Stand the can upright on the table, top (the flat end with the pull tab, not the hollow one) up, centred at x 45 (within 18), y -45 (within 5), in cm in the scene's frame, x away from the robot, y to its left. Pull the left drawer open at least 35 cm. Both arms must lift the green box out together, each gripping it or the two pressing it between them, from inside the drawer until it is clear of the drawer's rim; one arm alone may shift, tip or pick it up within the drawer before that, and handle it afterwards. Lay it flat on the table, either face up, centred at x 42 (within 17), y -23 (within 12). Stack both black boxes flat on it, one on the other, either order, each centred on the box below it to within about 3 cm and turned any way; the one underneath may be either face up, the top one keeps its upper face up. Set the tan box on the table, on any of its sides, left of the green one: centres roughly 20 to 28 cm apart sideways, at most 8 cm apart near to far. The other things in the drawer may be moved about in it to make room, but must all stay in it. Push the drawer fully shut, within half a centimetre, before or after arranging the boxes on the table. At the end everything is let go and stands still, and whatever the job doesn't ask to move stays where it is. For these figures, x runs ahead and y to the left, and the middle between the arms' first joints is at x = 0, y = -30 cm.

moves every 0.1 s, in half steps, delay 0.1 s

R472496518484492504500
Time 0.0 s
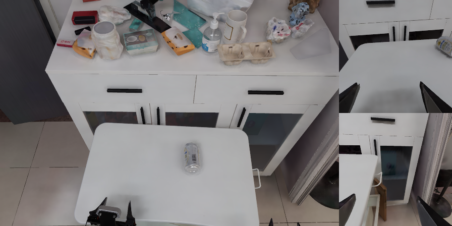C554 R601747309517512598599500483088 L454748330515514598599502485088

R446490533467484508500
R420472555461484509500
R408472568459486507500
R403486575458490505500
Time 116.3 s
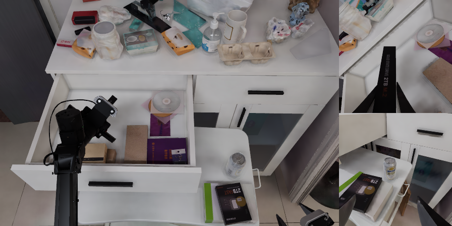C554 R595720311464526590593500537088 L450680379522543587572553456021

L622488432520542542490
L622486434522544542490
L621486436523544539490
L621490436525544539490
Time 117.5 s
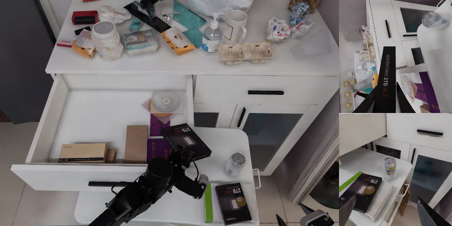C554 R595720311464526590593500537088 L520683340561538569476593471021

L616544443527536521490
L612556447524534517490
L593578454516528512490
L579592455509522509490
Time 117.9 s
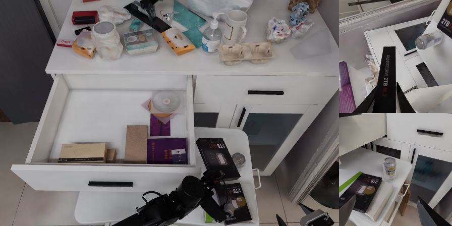C554 R595720311464526590593500537088 L540693330570539560458590490021

L563602457503516504490
L557606454498512500490
L547604456496508499490
L545602456493508495490
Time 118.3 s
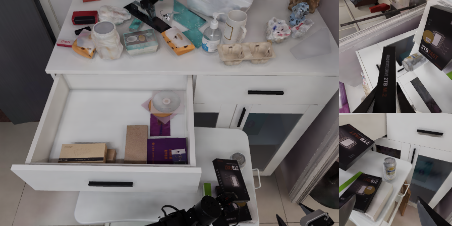C554 R595720311464526590593500537088 L553719320573546551449586495021

L536580465495506493490
L529560472497504492490
L520522485499502492490
L511498494501500492490
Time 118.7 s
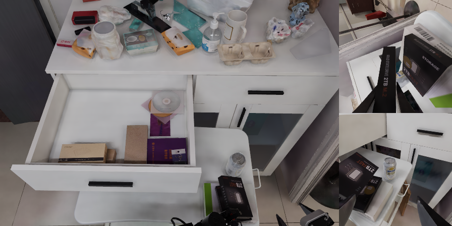C554 R595720311464526590593500537088 L558736313574548547448585494021

L506488499501500494490
L506490497
L503492496
L503492496
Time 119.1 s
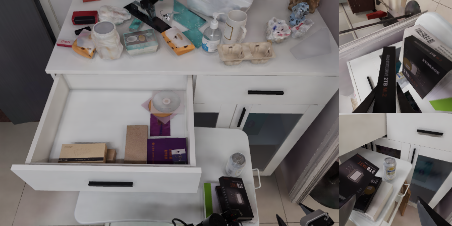C554 R595720311464526590593500537088 L559736313574547547449586494021

L503492496
L503492496
L503492496
L504492497
L504492499
L502494500
L502494500
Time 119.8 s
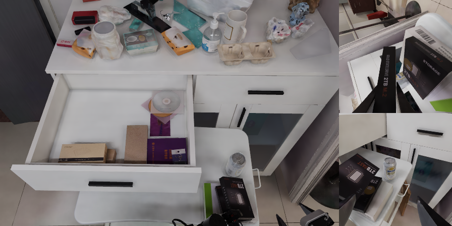C554 R595720311464526590593500537088 L559736313575547547450586494021

L502494500
L502496500
L502494500
L502494500
L502496500
L502496498
L502496500
L502496500
L509512505502498498490
L517528510502494498490
L513540508
L507542505
L504530503
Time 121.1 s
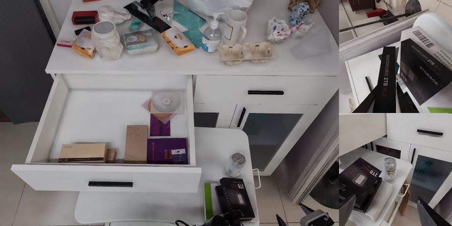C554 R595720311464526590593500537088 L561741314574546549450586493021

L503524504
L500514502502500500540
L500506502500500500540
L500506502500500502535
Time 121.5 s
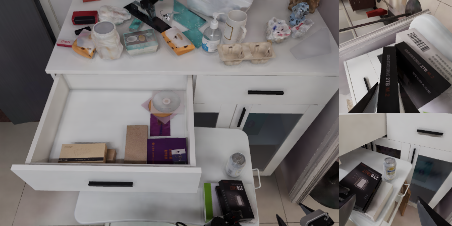C554 R595720311464526590593500537088 L561745314574545550451587494038

L500508502499500504515
L500506500497500506500
L498506500495500509500
L498508500493500511500
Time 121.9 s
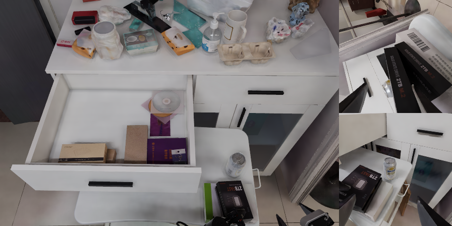C554 R595720311464526590593500537088 L561745314573547549450586493063

L498510500493500511500
L485510492495500509500
L472512484497500504500
L465508476
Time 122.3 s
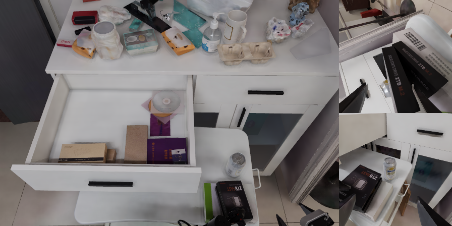C554 R595720311464526590593500537088 L560745314571551549446584491063

L467504476
L467500476
L467500478
L467472478
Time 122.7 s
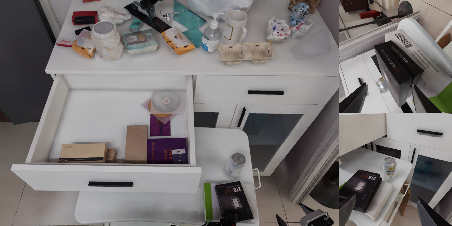C554 R595720311464526590593500537088 L553746309571552548446583490063

L467448480
L454426490490488497460
L440418502481478494460
L428422518472464489460
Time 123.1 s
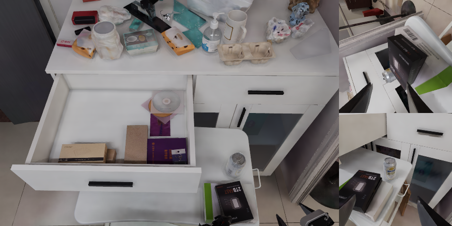C554 R595720311464526590593500537088 L547733307571550550450585486040

L423430526468458486470
L424440532466454484483
L424442532465452482500
L426444534467452480500
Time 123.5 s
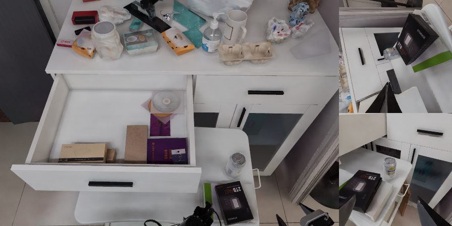C554 R595720311464526590593500537088 L533716312563551558468586459000

L424444534467452480500
L426448534469452478500
L426450532471452478500
L428456534473452477500
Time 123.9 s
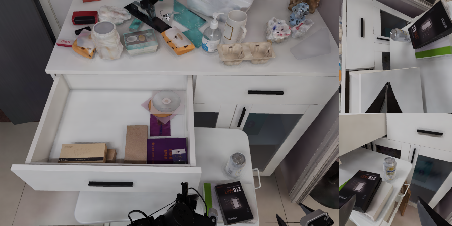C554 R595720311464526590593500537088 L520702318553553566498579439000

L430458537473452477500
L432466539473452475500
L437472541473452475500
L439478540475454475500
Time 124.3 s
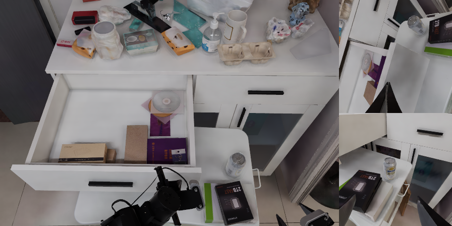C554 R595720311464526590593500537088 L507691326541555573532566432000

L441482540475454475500
L441486542475454475500
L441492544477452475500
L442504548477450477500
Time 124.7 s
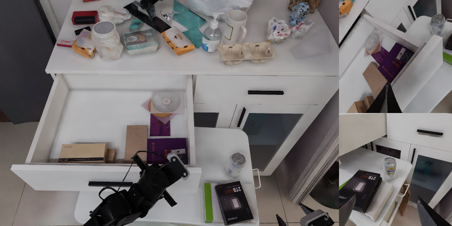C554 R595720311464526590593500537088 L495685335528558577564549440000

L442512552477450479500
L441524554478450483500
L439534554478448485500
L437542557478446487500
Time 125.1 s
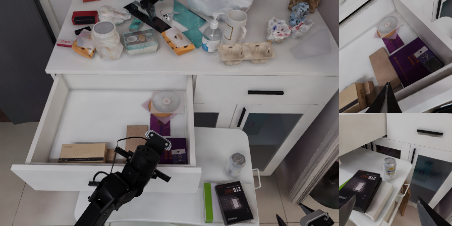C554 R595720311464526590593500537088 L485685345513562577585534459000

L435546557478446487500
L429556558481444492500
L425562558481444496500
L420578551479448511500
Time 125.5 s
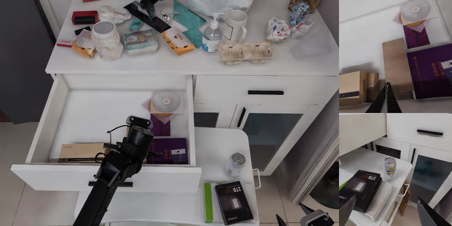C554 R595720311464526590593500537088 L471693358490571569597522492000

L415588543477452521500
L430582521477468527500
L442572506478480529500
L467538496486492520500
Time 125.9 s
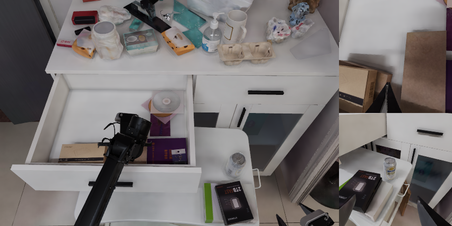C554 R595720311464526590593500537088 L459707366467576555594531514000

L481516496491496511500
L492504497495498507500
L493504495497498504500
L493506495495498505500
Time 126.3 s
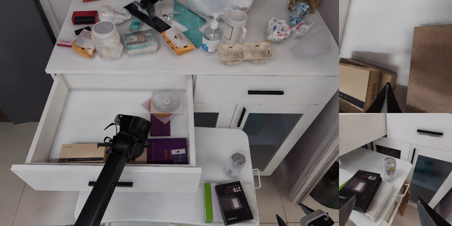C554 R595720311464526590593500537088 L456711366460576551591538515000

L493506495495500505500
L493506495497500504500
L493506495497500504500
L493504495
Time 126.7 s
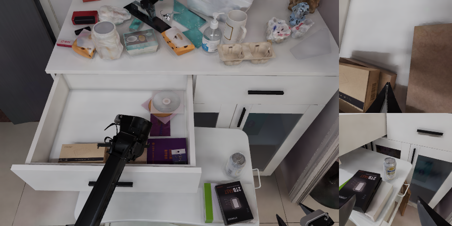C554 R595720311464526590593500537088 L455711366460577550591538515000

L493500495
L493502495497500504500
L493502495497500504500
L493502495497500504500
L491520491488496504500
L489540489482494502500
L489556491480490499500
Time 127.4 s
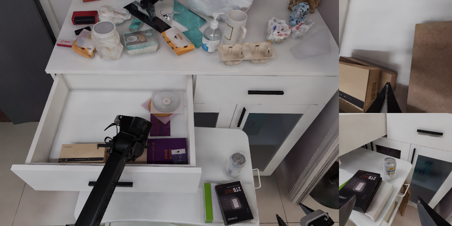C554 R595720311464526590593500537088 L455713365458577548591539515000

L495560493479490495500
L499556492479490495500
L499552492479492495500
L483532494486492500500
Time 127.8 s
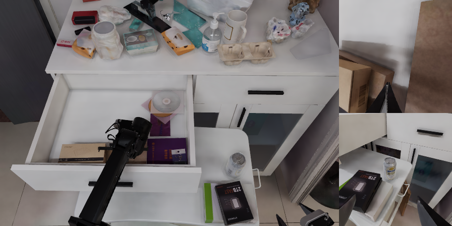C554 R595720311464526590593500537088 L453722365457583536590540516000

L467514494494494503500
L455504496497496506500
L449496499497498508500
L441494498493498509500
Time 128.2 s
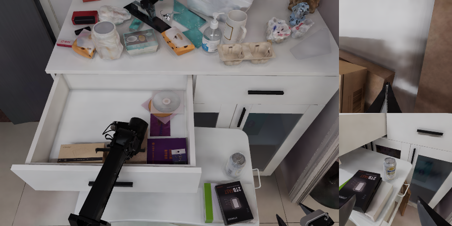C554 R595720311464526590593500537088 L449725364456584532590541517000

L439494496491500509500
L439494494491500511500
L441494494493500511500
L441494496493500511500
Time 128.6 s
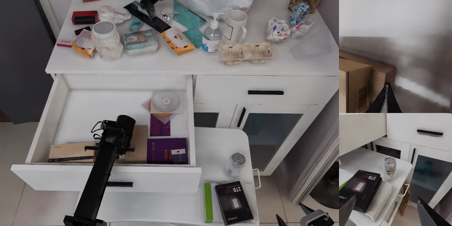C554 R595720311464526590593500537088 L439725365453583529588544516000

L439494496491500509500
L465498496493502505500
L479498497497500504500
L496494497496500503500
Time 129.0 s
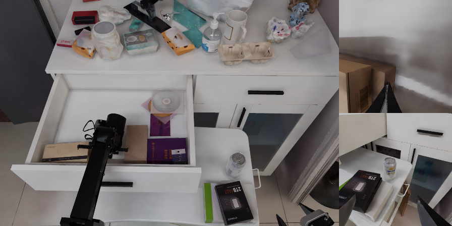C554 R595720311464526590593500537088 L435725365454585527589544512000

L512488496497502496500
L503472492496512517500
L488460487495520539500
L489468489494516533500
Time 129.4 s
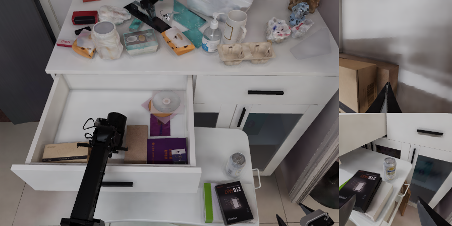C554 R595720311464526590593500537088 L435721365451582529587549508000

L491484493498506516500
L496498497
L496500497
L497500496
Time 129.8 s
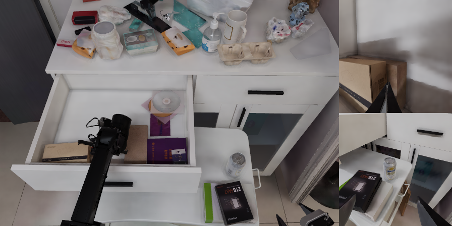C554 R595720311464526590593500537088 L434718364444577531581558503000

hold
hold
hold
hold
R502500500 L494502497
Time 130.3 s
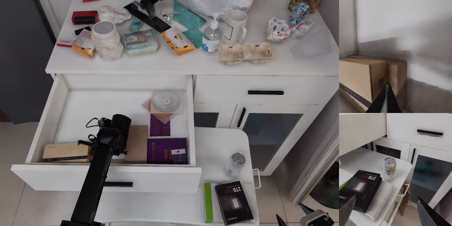C554 R595720311464526590593500537088 L434718364444577531581558503000

L489506495
L473500497499496504500
L460494499497494508500
L451490498498492512500
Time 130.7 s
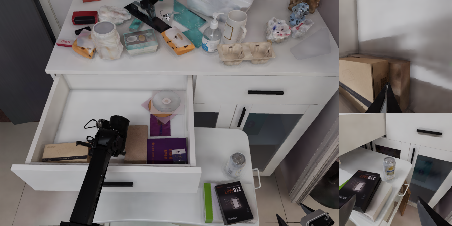C554 R595720311464526590593500537088 L431718363442576530580560504000

L449492499496492515500
L462492499498494514500
L457490497500492516500
L449482497501488522500
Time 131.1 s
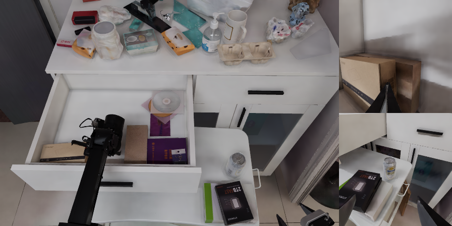C554 R595720311464526590593500537088 L428717363440575529579562503000

L441476494501484526500
L440454492512482529500
L442434491520480530500
R467498510502496498460 L442422489528478529500
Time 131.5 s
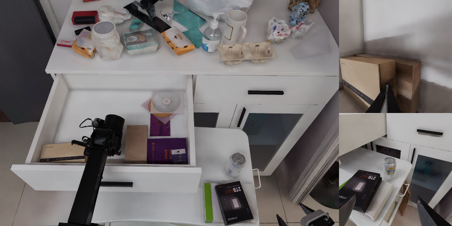C554 R595721311464526590593500537088 L428717363440575530579561504000

R434496523503490496460 L442414487532478530500
R410496534503488496460 L442418487532478530500
R399496541504490497460 L442424487530478528500
R391494543506496501460 L442434487527478523500
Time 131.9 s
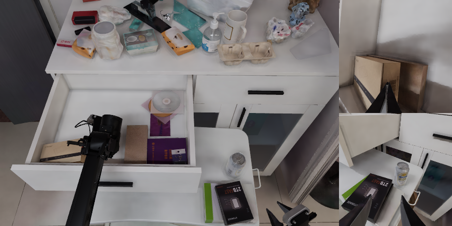C554 R579720315454526585588496548035 L427707362439569540578560516000

R391492543506500503474 L442440487527480519500
R390490541509506505493 L442450489524482513500
R388486539509508507500 L442456489521486509500
R386480535511512511500 L444464491517488506500
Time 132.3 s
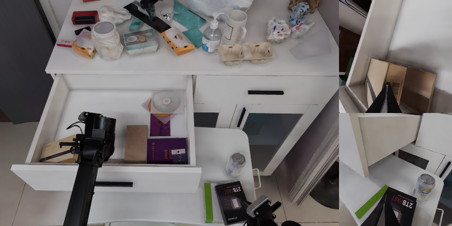C554 R555722321449526582584495554000 L423698362437560549577557529000

R387474533514516512500 L447474493514490502500
R387476529514518514500 L449486495512494498500
R389476527514520514500 L453492496511498494500
R404476521512518515500 L453498498511500492500
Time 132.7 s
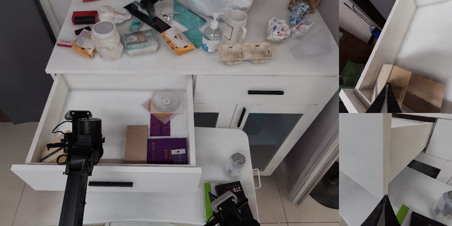C554 R533722325451521585586495551000 L418691361438555556578551537000

R421476516512518517500 L456506502509502489500
R451480512510514515500 L458514503508508483500
R471484508506512511500 L460522505505512479500
R491484507503508508500 L463528507505516475500
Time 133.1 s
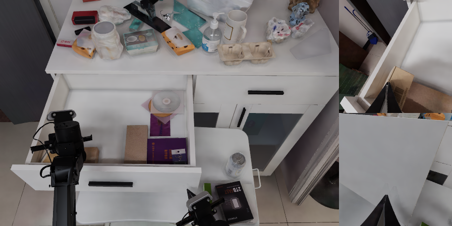C554 R515721328457513589590497544000 L409685361444549567583537542000

R500486502503506506500 L467534508502520471500
R504490501503504506500 L471536510502524467500
R504490501503504506500 L474536514504526465500
R504492501 L474536514504526465500
